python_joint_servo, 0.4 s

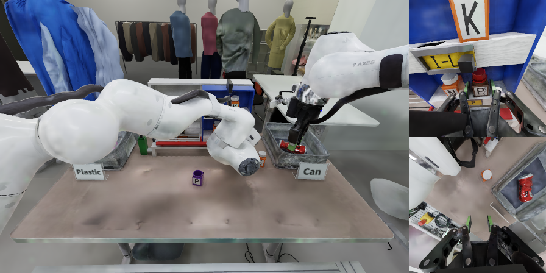R joints 53 -22 -38 -131 -14 113 -21, 448 -322 194, 0 0 -100, 72 -70 0, 47. L joints -27 48 -31 -84 121 117 -121, 672 -133 115, 98 2 -21, 2 -100 0, 55. Camera -58 15 561, 83 -3 -55, -2 -100 2
right.servo_j([0.921, -0.380, -0.669, -2.293, -0.242, 1.973, -0.362])
right.gripper.move(0.047)
left.servo_j([-0.467, 0.836, -0.539, -1.474, 2.118, 2.037, -2.113])
left.gripper.move(0.055)

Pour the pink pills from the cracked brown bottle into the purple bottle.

right.gripper.move(0.046)
left.servo_j([-0.468, 0.843, -0.537, -1.464, 2.127, 2.040, -2.118])
left.gripper.move(0.002)
